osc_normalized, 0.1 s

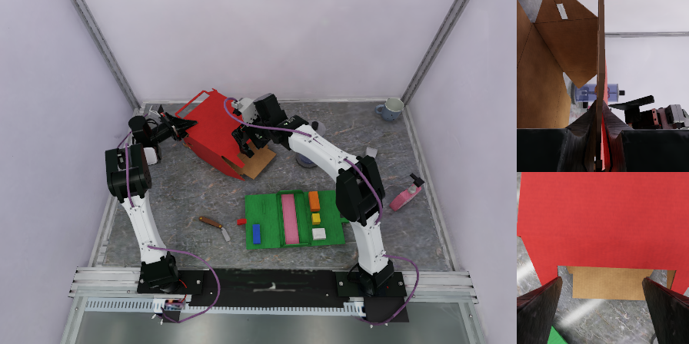R 431 65 158, 43 62 -66, 81 -59 -3, 86. L 537 276 128, 66 -75 -3, 0 -4 100, 2. Camera -153 -5 970, 50 4 -87, 2 -100 -4

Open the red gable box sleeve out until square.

[0.000, 0.000, 0.000, 0.000, 0.000, 0.000, -1.00, 0.007, 0.008, -0.015, -0.014, 0.013, 0.000, 1.00]
